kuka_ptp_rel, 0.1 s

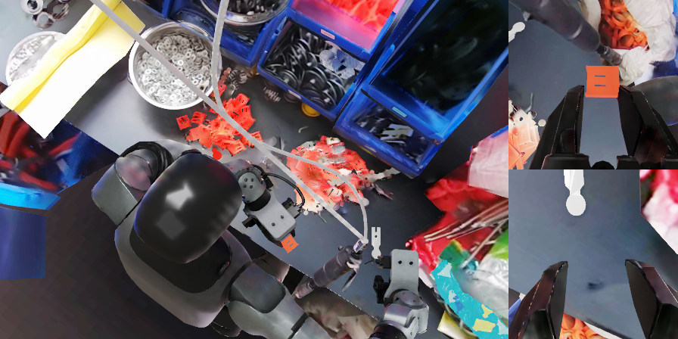R joints 16 -91 6 -1 56 22 36, 171 -336 56, 27 19 -94, 51 -86 -3, 41. L joints -43 12 -56 -37 2 74 -52, 113 -119 101, -21 -74 -64, -97 25 2, 25. Camera 34 -104 1324, 12 9 -99, 60 -80 0

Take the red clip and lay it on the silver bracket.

R: PTP_REL {A1 5.88, A2 1.75, A3 -4.70, A4 -0.37, A5 -1.53, A6 -3.90, A7 0.92}
R: GRIP(41.7)
L: GRIP(17.8)
